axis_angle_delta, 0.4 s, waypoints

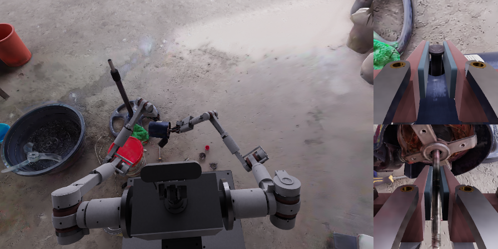R 581 35 252, 18 65 -74, 98 -21 5, 7. L 665 151 272, 24 -15 -96, -23 -97 9, 13. Camera -132 -42 1502, 51 -1 -86, -6 -100 -2

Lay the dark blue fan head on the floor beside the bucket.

right position: 0.3 -1.2 -2.2; rotation: 0.08 -0.03 -1.00 0.5; gripper: 0.0
left position: 0.4 -1.3 -2.2; rotation: -0.34 0.22 0.91 0.3; gripper: 0.0
